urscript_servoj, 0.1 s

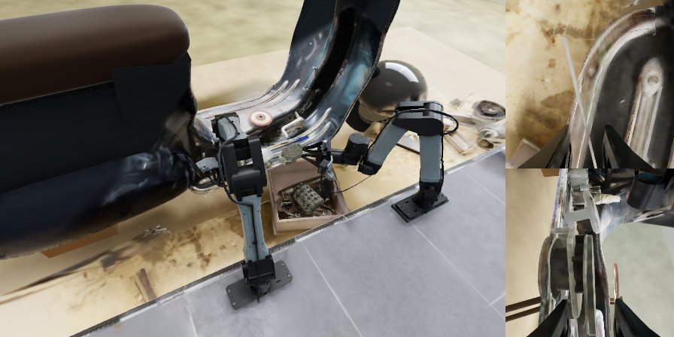R joints 39 115 32 81 -15 -88, 327 -18 51, 59 81 -4, 7 0 100, 34. L joints -11 118 98 -80 -20 -115, 362 329 27, -9 36 -93, 98 22 -1, 25. Camera -217 462 769, 59 -28 -76, -43 -90 0
servoj([0.6859, 2.0120, 0.5550, 1.4197, -0.2564, -1.5274]) # right
rq_move(166) # right
servoj([-0.1885, 2.0654, 1.7180, -1.3891, -0.3414, -2.0053]) # left
rq_move(189) # left

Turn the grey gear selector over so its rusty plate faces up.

servoj([0.6922, 2.0439, 0.5911, 1.4258, -0.2048, -1.5610]) # right
rq_move(168) # right
servoj([-0.1886, 2.0669, 1.6848, -1.3496, -0.3413, -1.9996]) # left
rq_move(190) # left
